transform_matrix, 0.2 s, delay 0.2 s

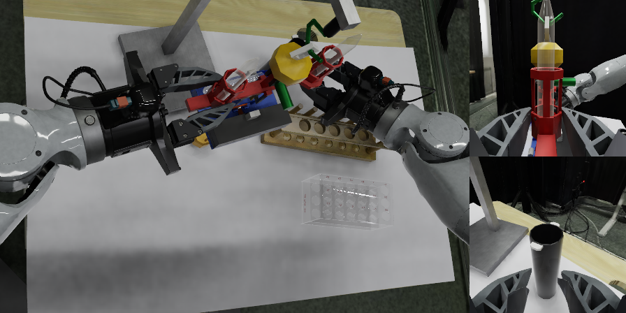R 500 -299 103, 69 55 -47, 63 -78 0, 33. L 381 -48 299, 28 -96 0, -96 -28 0, 29. Camera 149 203 924, 22 -38 -90, -10 -93 37
right matrix: 0.367 0.627 0.687 0.500 0.295 -0.779 0.554 -0.299 0.882 0.000 -0.471 0.103; gripper: 0.033
left matrix: -0.001 -0.961 0.276 0.381 -0.001 -0.276 -0.961 -0.048 1.000 -0.001 -0.001 0.299; gripper: 0.029

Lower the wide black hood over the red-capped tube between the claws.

right matrix: 0.363 0.635 0.682 0.511 0.298 -0.773 0.560 -0.290 0.883 0.000 -0.470 0.097; gripper: 0.054
left matrix: -0.001 -0.961 0.276 0.381 -0.002 -0.276 -0.961 -0.048 1.000 -0.001 -0.002 0.299; gripper: 0.000
